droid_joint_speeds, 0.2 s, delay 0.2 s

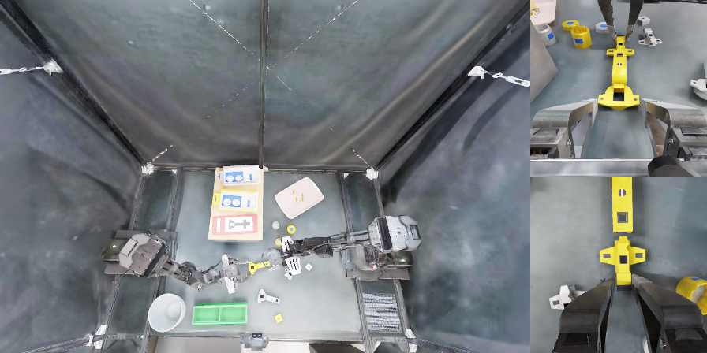R joints 1 4 42 18 20 -29, -26 -95 26, -11 40 -91, 97 25 -1, 14. L joints -25 22 48 -54 -47 20, -63 44 18, 24 -82 -51, -96 -28 -1, 49. Camera -164 1 1135, 44 -2 -90, 1 -100 3

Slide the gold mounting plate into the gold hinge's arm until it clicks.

[0.02, 0.07, -0.11, -0.02, 0.04, 0.04, 1.00, 0.01, 0.01, 0.01, 0.04, -0.01, -0.04, 0.89]
